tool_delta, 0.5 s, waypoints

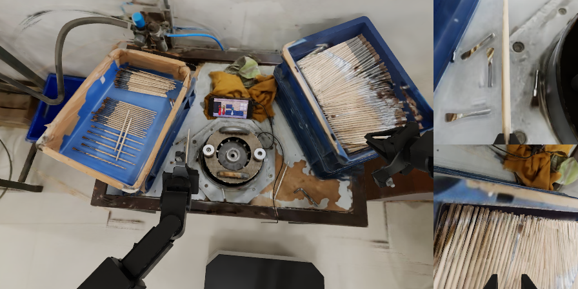R 371 579 189, -39 77 51, -52 -64 57, 14. L -91 795 166, 4 72 70, 100 1 -6, 3. Base. Camera 886, 1 96 29, 100 -1 0

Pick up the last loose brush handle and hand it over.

R602493528510516469501 L551511398496494504497 B500500501
